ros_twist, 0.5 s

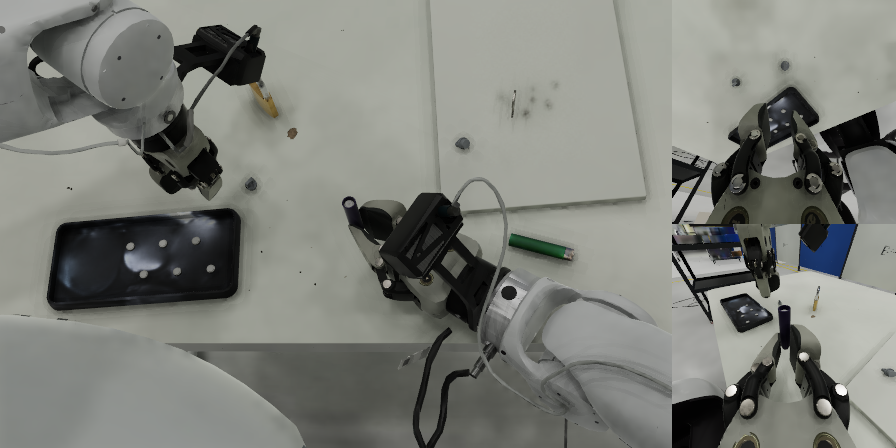R 399 -52 72, 48 88 1, 88 -48 0, 12. L 443 118 72, 5 -3 -100, -54 -84 -1, 28. Camera 3 -215 860, 44 21 -87, 12 -98 -17

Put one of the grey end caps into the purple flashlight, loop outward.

right_twist: {linear: {x: 0.001, y: -0.002, z: 0.000}, angular: {x: 0.00, y: 0.00, z: 0.00}}
right_gripper: {position: 0.000}
left_twist: {linear: {x: 0.045, y: -0.038, z: -0.026}, angular: {x: 0.04, y: 0.05, z: -0.04}}
left_gripper: {position: 0.028}
